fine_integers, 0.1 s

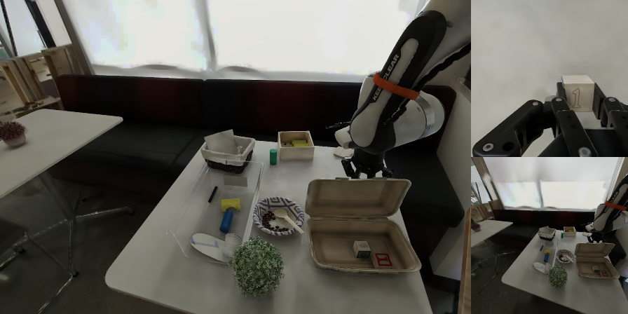R 363 -188 67, -5 -5 -100, -100 8 4, 30. Camera 274 464 589, 56 -61 -56, -77 -63 -8
36312,-18841,6718,20848,-22584,66,3014

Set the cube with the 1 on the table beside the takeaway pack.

36555,-19132,3676,21458,-22400,658,24
